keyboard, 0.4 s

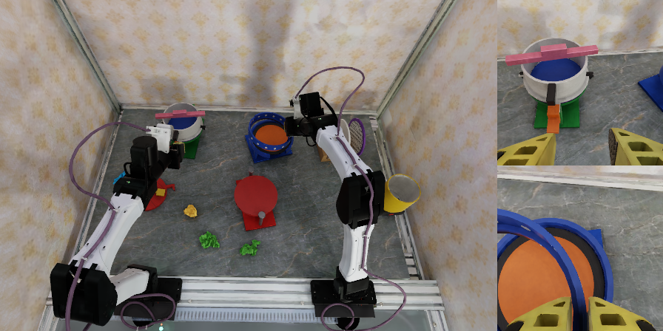R 169 836 646, -24 78 58, 97 14 20, 6. L -221 755 508, 16 48 86, 99 -6 -16, 34. Camera 995, 2 87 50, 100 -2 0

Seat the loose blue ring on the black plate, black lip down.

R> d1 f17 w1 q1 l1 x6
